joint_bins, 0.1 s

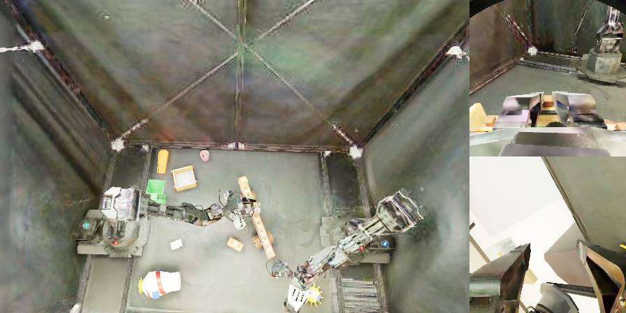R joints 32 -14 41 34 34 42, -256 -199 143, -54 26 -80, 66 -46 -59, 49. L joints 4 17 29 -31 -35 22, 106 -78 149, 36 -90 -26, -93 -37 0, 12. Camera -219 11 1244, 44 0 -90, 3 -100 2

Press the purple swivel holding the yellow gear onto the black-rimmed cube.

128 127 128 125 134 132 242 128 128 128 128 128 128 0
